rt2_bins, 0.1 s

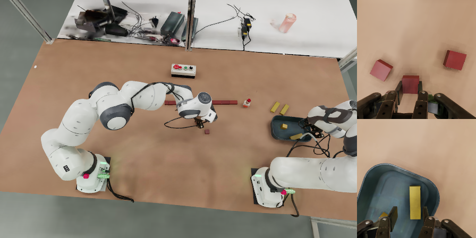R 298 -764 96, 0 0 -100, -93 -36 0, 48. L 328 -94 19, 0 -1 -100, -93 -36 0, 28. Camera -141 14 1178, 39 1 -92, 8 -100 2

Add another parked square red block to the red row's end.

0 128 128 128 128 128 128 117 133 136 135 128 128 125 254
